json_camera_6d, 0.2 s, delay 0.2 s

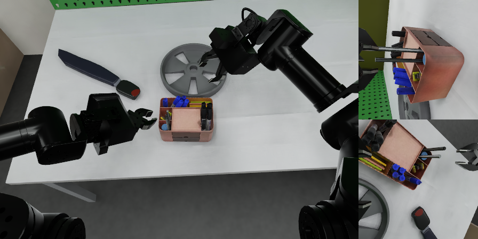R 92 -155 792, -59 50 64, -45 -86 27, 59. L -91 -5 754, 76 -16 64, -50 -76 41, 24. Camera 857, -4 -46 -89
{"right": {"position": [0.092, -0.155, 0.792], "rotation": [-0.677, 0.128, -0.725, -0.445, -0.855, 0.265], "gripper": 0.059}, "left": {"position": [-0.091, -0.005, 0.754], "rotation": [-0.419, 0.626, 0.657, -0.504, -0.763, 0.406], "gripper": 0.024}}

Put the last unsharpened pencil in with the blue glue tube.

{"done": true}
